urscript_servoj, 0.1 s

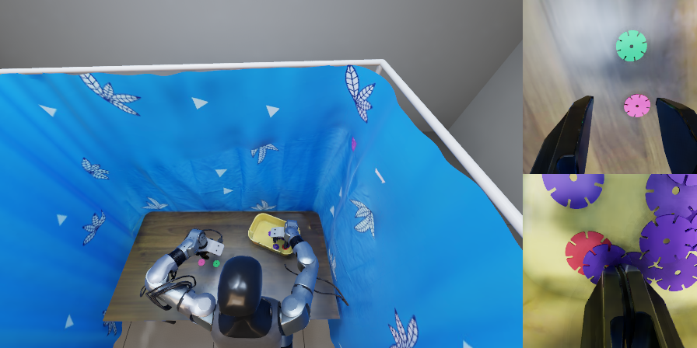R joints -84 -34 75 45 9 28 70, 346 -152 20, -2 4 -100, 99 -13 -2, 0. L joints -93 87 -89 -12 -17 19 -71, 251 211 96, -4 -10 -99, -97 23 1, 40. Camera -82 -58 1075, 64 4 -77, 4 -100 -2
servoj([-1.4581, -0.6007, 1.3139, 0.7904, 0.1592, 0.4926, 1.2255]) # right
rq_move(255) # right
servoj([-1.6288, 1.5100, -1.5463, -0.2138, -0.3053, 0.3256, -1.2402]) # left
rq_move(130) # left

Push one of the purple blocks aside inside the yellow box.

servoj([-1.4630, -0.5926, 1.3275, 0.8357, 0.1470, 0.4753, 1.2375]) # right
